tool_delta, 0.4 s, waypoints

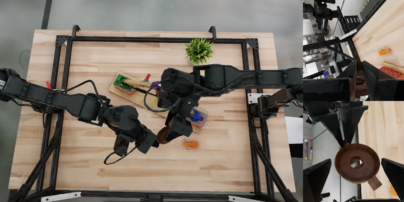R 55 647 53, -43 60 -67, 4 76 65, 79. L 11 656 12, 73 52 -44, -38 85 37, 10. Camera 913, 0 97 23, 100 0 0

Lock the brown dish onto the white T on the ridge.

R500501514500500500501 L500500500500500500490
